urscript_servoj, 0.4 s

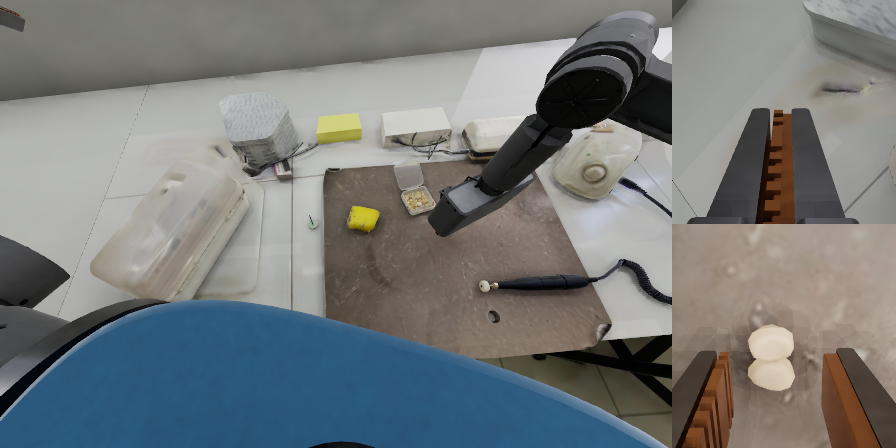R joints 17 80 -74 95 92 23, 381 -141 43, -1 0 -100, 65 -76 -1, 21. L joints -81 14 -109 -107 114 -6, 372 480 365, 65 0 -76, -40 -85 -33, 0. Base. Head 15 66. Camera 147 17 486, 39 15 -91, 24 -97 -6
servoj([0.2969, 1.3960, -1.2840, 1.6661, 1.6127, 0.3978]) # right
rq_move(177) # right
servoj([-1.4075, 0.2506, -1.9100, -1.8726, 1.9828, -0.1073]) # left
rq_move(255) # left
set_base([0.000, 0.000, 0.0000])
set_head([0.2536, 1.1510])

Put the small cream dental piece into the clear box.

servoj([0.2543, 1.3783, -1.3191, 1.6284, 1.5924, 0.3977]) # right
rq_move(180) # right
set_base([0.000, 0.000, -0.0005])
set_head([0.2537, 1.1497])
